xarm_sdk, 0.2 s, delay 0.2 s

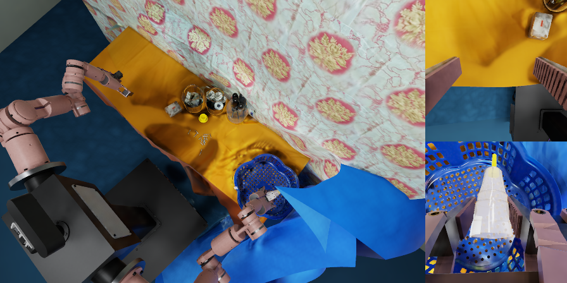R 547 -377 110, 49 -14 -86, -28 -96 0, 39. L 396 439 220, 30 -1 -95, 2 -100 1, 81. Camera 295 -259 1365, 18 19 -96, 73 -69 0
right.set_servo_cartesian([547.0, -376.6, 110.0, 179.8, -31.0, -15.9])
right.set_gripper_position(404)
left.set_servo_cartesian([395.8, 438.6, 220.1, 179.1, -17.6, 1.3])
left.set_gripper_position(850)

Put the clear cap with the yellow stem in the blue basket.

right.set_servo_cartesian([545.7, -376.7, 86.1, 180.2, -30.8, -15.9])
right.set_gripper_position(0)
left.set_servo_cartesian([395.8, 438.5, 220.1, 179.2, -17.7, 1.3])
